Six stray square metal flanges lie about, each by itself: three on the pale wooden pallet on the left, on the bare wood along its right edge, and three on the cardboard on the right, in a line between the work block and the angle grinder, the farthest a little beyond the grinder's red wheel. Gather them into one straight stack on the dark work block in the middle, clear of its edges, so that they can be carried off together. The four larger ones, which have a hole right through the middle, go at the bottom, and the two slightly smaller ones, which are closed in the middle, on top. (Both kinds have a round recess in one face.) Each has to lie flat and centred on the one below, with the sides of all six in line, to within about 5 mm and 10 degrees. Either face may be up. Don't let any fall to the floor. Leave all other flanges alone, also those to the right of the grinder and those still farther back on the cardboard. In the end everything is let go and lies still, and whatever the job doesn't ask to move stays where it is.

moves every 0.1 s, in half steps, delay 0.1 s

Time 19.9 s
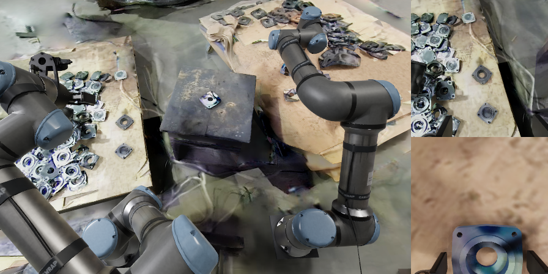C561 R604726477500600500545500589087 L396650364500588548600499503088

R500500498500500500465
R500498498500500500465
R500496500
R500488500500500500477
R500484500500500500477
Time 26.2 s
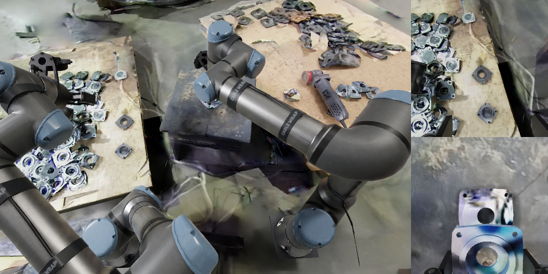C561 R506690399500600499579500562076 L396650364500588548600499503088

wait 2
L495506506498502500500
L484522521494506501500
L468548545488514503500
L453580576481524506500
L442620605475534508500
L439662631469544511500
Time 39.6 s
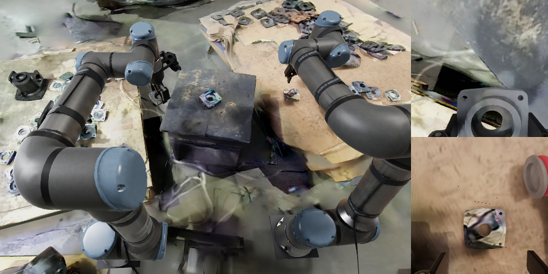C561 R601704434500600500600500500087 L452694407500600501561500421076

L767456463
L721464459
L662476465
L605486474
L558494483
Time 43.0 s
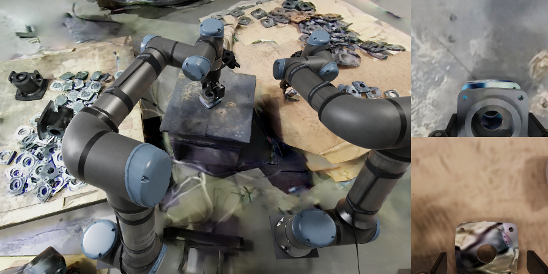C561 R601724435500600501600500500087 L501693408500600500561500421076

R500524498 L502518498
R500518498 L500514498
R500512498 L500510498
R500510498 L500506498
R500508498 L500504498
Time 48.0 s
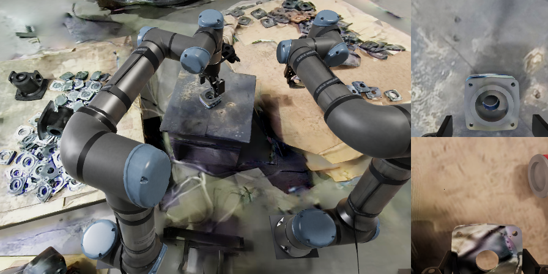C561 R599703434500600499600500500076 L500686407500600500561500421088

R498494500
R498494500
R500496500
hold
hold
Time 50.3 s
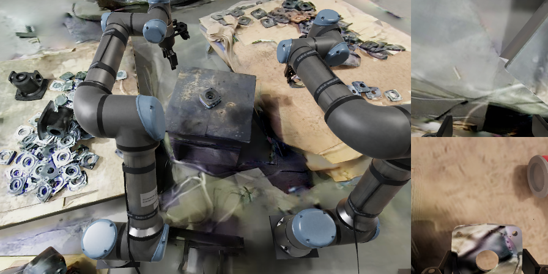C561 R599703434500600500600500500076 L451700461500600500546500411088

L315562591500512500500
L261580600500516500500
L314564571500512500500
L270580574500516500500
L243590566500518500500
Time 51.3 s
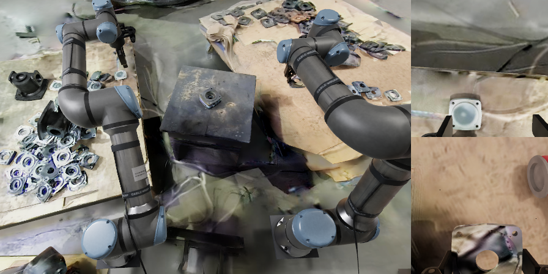C561 R599702434500600500600500500076 L387721484500600500532500405088

L431528505
L462516500
L480510500
L490506499
L494504499
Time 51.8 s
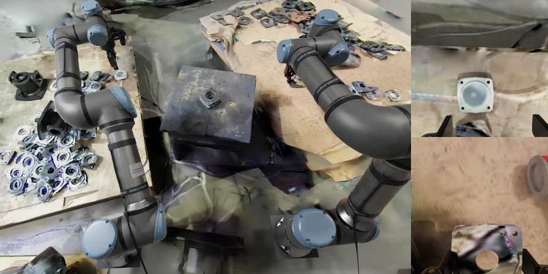C561 R599702434500600500600500500076 L377725485500600500530500405088

L496504500
L498502500
hold
hold
hold
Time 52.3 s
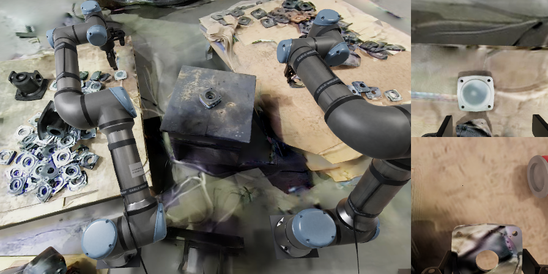C561 R599702434500600500600500500076 L376726485500600499530499404088

hold
R476494500500496500490
R412484496500484500490
R321466485500468500490
R225448460500448500490
R257454461500454500490
R203442430500444500490
R277456439500458500490
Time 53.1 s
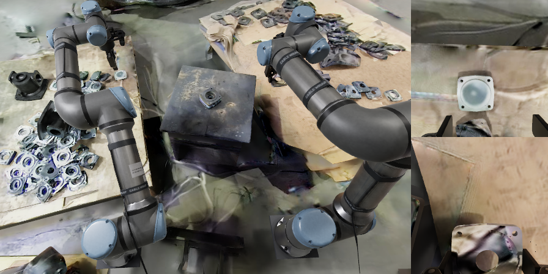C561 R572698431500600500599500517076 L376726485500600499530499405088

R230448402500446500490
R297460418500458500490
R258452382500448500490
R320464405498460500490
R299458378498454500490
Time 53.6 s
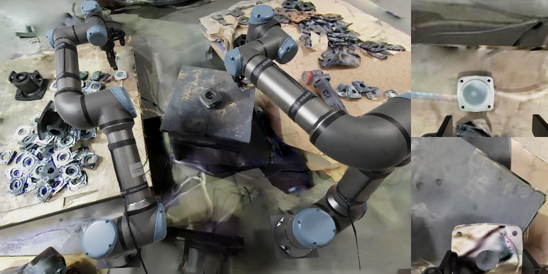C561 R536690419500600500591500541076 L376726485500600500530499404088

R306458367498454498490
R331462379500460500490
R378470408500470500490
R425482441500482500490
R463490466500490500490
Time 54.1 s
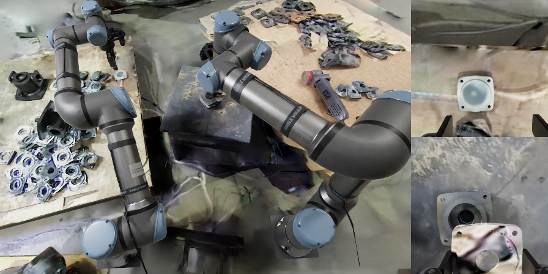C561 R510685403500600500581500559076 L376726485500600500530499404088

R484496482
R493498491
R498500496
hold
hold
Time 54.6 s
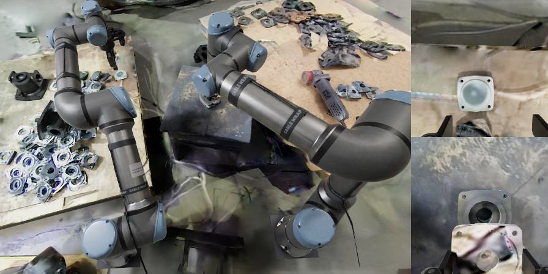C561 R506684400500600500579500562076 L376726485500600500530500404088

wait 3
R497500506 L497508506
R493502509 L495518514
R489502515 L492528517
R486504519 L492538521
R484504519 L492544519
R484506521 L492546517
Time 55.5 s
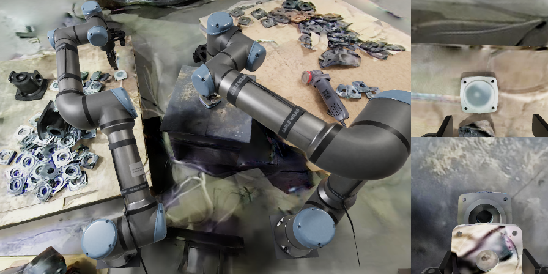C561 R506684401500600500579500562076 L375728487500600500530500404088

R484506521 L493548515
R484508521 L493550513
R484510519 L493550511
R484510519 L495552510
R486512519 L495552508
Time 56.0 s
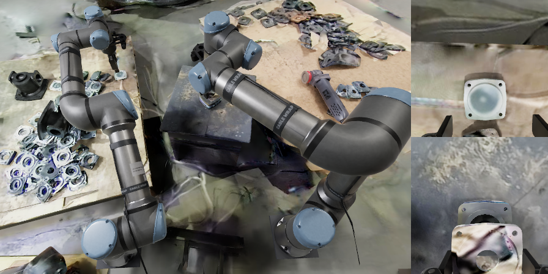C561 R504685403500600500579500562076 L374734489500600500530500404088

R486514519 L495554506
R488516517 L498556504
R489518515 L498556502
R491520511 L498556502500498500500
R491520509 L498556500
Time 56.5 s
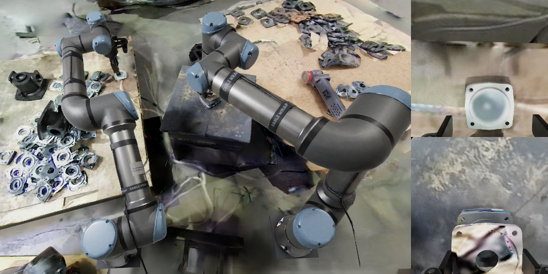C561 R502688405500600500579500562076 L374741490500600500530500404088

R493524507 L498552500
R496528504 L498548500
R498528504 L500538500
R498524502 L500532500
R500518502 L500524498
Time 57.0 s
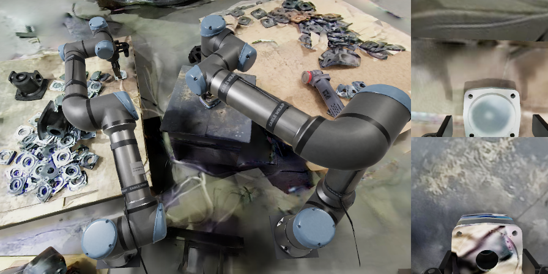C561 R501691406500600500579500562076 L374748490500600500530500405088

R500514502 L500520498
R500510502 L500516498
R500508502 L500512498
R498504502 L500508500
R498504502 L500506500
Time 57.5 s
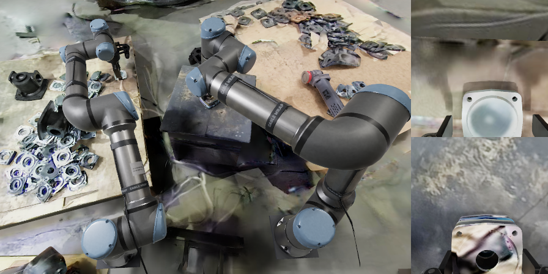C561 R501692406500600500579500562076 L374750490500600500530500405088

R498502500500500500514 L500506500500500500465
R498500500500500500512 L500504500500500500465
R500498500500500500512 L500500500500500500465
R500498500500500500512
R500492500500500500509 L500492500500500500472
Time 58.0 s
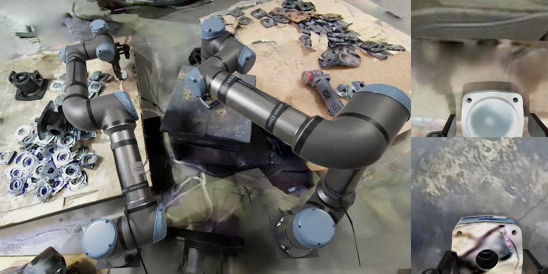C561 R501693407500600500579500562083 L374750490500600500530500405074

R500486500 L500486500500500500485
R500476500 L500476498500500500485
R502466500 L500468500500500500485
R502458498 L500458500
R504452498 L500450500
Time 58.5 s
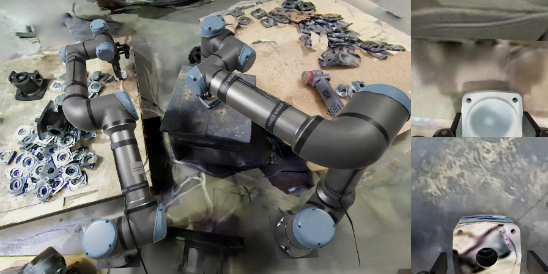C561 R501691407500600500579500562087 L374750490500600499530499405068

R506450499 L500448500
R508448499 L500446498
R508460501 L502448496
R506470501 L502452496
R504482500 L502456496
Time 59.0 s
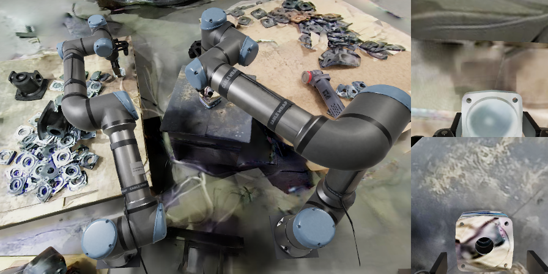C561 R502684407500600500579500562087 L374744489500600499530499405068

R502488498 L502460496
R502492498 L502464496
R502494498 L502468496
R502496498 L502470496
R500496500 L504472496
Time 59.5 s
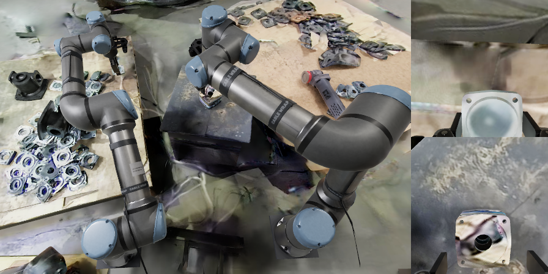C561 R502683407500600500579500562087 L374739489500600500530499405068

L504474496
L504476496
L504478496
L504478496
L502480496
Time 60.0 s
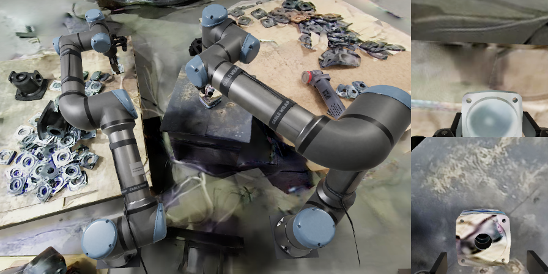C561 R502682407500600500579500562087 L375737488500600500530499405068

L502482496
L502482496
L502482496
L502482498
L502482498
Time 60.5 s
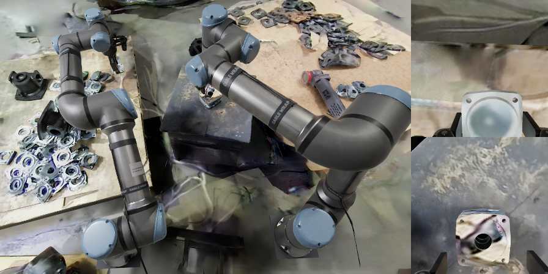C561 R502682407500600500579500562087 L375735487500600499530499405068

L502484498
L502484498
L502484498
L504484498
L504484498
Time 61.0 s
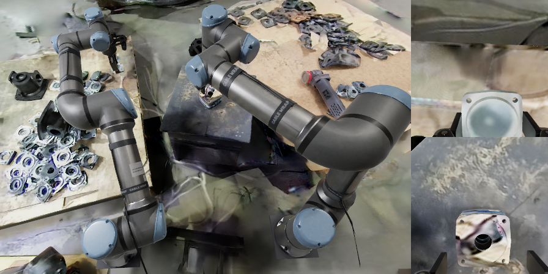C561 R502683407500600500579500562087 L375734487500600500530500405068

L504484496
L502484498
L502486498
L502488500
L502490500
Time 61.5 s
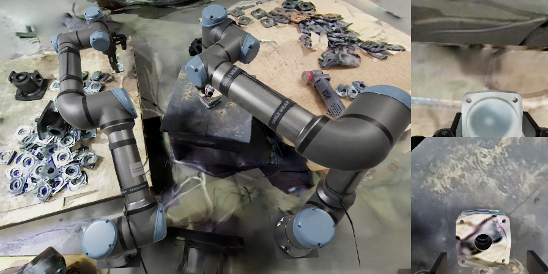C561 R502682407500600500579500562087 L375733487500600500530499405068

L502490500
L502490500
L502492500
L500494500
hold
hold
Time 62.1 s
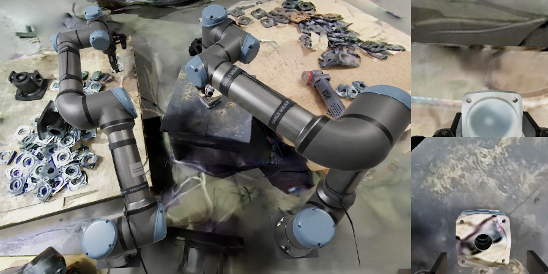C561 R502682407500600500579500562087 L376732487500600500530500405068

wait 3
R533496507
R615488521
R724476529
R708476526
R784470513
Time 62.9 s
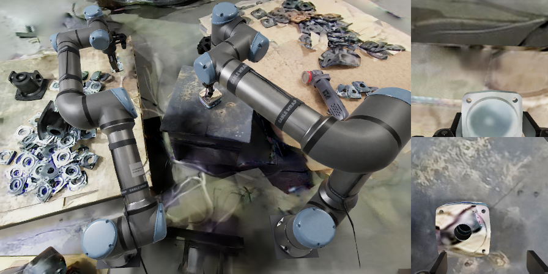C561 R513681409500600500579500562087 L376732487500600500530500405068

R721478505
R769476485
R703484483
R722484467
R690488462
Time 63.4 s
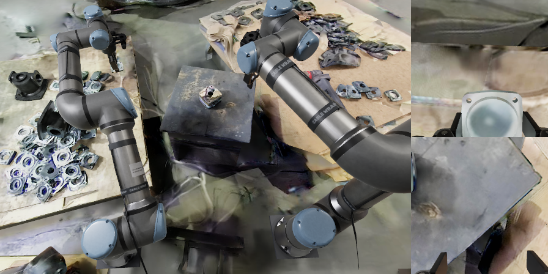C561 R550678410500600500579500562087 L375732487500600500530500405068

R642492469
R593494477
R549496487
R525498492
R510500497
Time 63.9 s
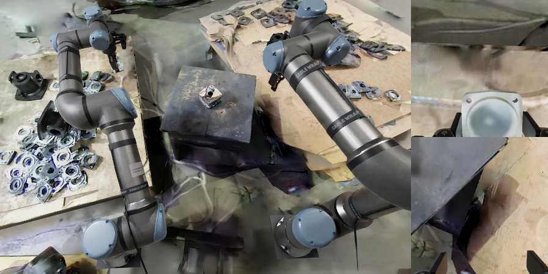C561 R570676406500600500579500562087 L375732487500600500530500405068

R506500499
hold
hold
hold
hold
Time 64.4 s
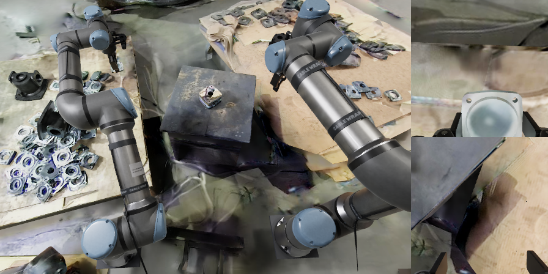C561 R571676405500600500579500562087 L375732487500600500530500405068

hold
L514492499
L555474495500496500490
L614444485500492500490
L686408468500488500490
L755376442500482500490
L716394448500486500490
L759378418500482500490
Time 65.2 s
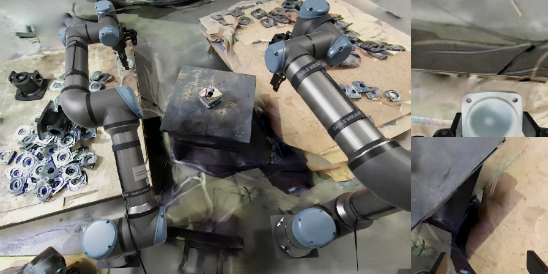C561 R571676405500600500579500562087 L395723484500600500535500406068

L693408432500486500490
L739390396500482500490
L683416415500486500490
L731396369500482500490
L677420394502488500490
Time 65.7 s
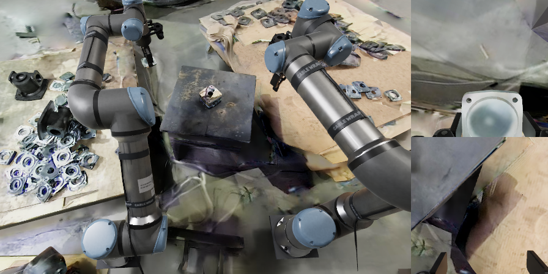C561 R571676405500600500579500562087 L428708472500600499542499409068

L720404344502482500490
L669426375502488500490
L701414326500482500490
L652434362500486500490
L676426316500484500490
